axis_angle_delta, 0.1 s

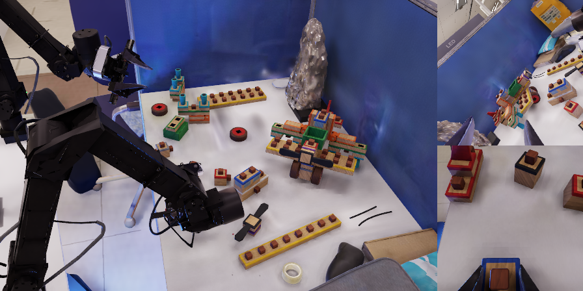R 357 -194 36, 16 76 -63, 98 -20 0, 31. L 353 67 242, 61 -78 9, -50 -47 -73, 45. Camera 161 -819 740, 31 71 -63, 92 -40 0

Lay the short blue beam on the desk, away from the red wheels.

right position: -0.3 0.1 -0.6; rotation: 0.95 0.22 0.24 1.4; gripper: 0.0
left position: 0.0 0.0 0.0; rotation: 0.40 0.88 -0.28 0.1; gripper: 4.5
